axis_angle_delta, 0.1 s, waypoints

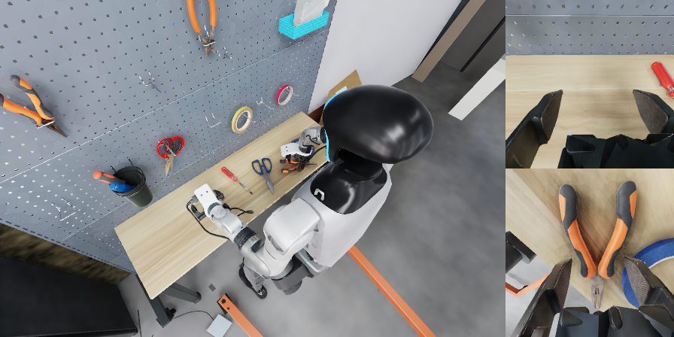R 250 -212 19, 3 11 -99, 82 -57 -4, 61. L 325 204 85, 85 2 -53, 2 -100 0, 82. Camera -74 287 835, 44 -34 -83, -61 -79 0

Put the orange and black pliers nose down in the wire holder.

right position: -0.4 -0.1 -0.4; rotation: -0.60 0.53 0.59 1.0; gripper: 0.2
